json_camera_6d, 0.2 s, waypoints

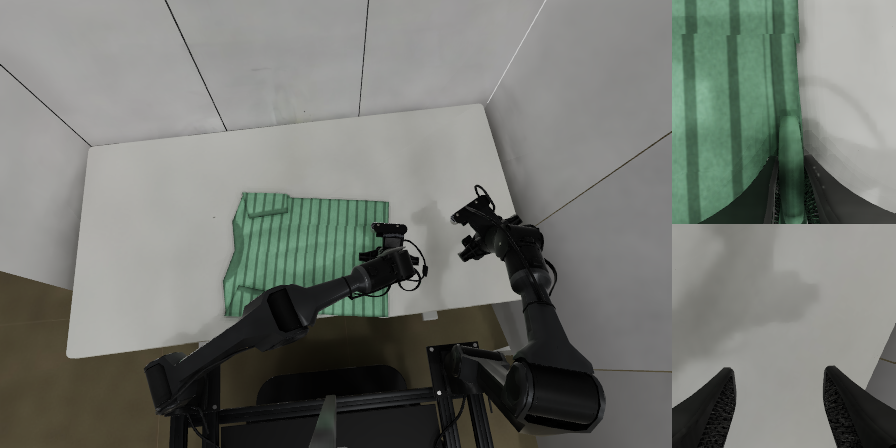R 326 28 870, 6 -1 100, 81 -58 -6, 49. L 129 84 998, 1 1 100, 100 8 -1, 12. Camera 983, 0 -34 -94
{"right": {"position": [0.326, 0.028, 0.870], "rotation": [-0.584, -0.811, 0.027, 0.810, -0.584, -0.056], "gripper": 0.049}, "left": {"position": [0.129, 0.084, 0.998], "rotation": [0.079, -0.997, 0.009, 0.997, 0.079, -0.012], "gripper": 0.012}}

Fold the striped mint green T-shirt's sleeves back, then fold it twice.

{"right": {"position": [0.326, 0.028, 0.870], "rotation": [-0.584, -0.811, 0.027, 0.809, -0.585, -0.056], "gripper": 0.050}, "left": {"position": [0.130, 0.082, 0.982], "rotation": [0.082, -0.997, 0.014, 0.996, 0.082, -0.032], "gripper": 0.000}}
